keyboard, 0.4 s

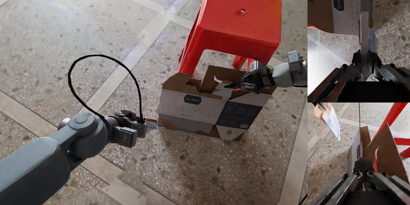R 306 634 406, -71 68 19, 19 -7 98, 2. L -19 689 288, 37 80 48, -15 56 -81, 14. Camera 966, 5 89 46, 100 -5 0

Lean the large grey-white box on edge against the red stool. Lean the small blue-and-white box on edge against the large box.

R> d2 r4 w17 i5 l1 x2 L> d33 f8 w12 x14
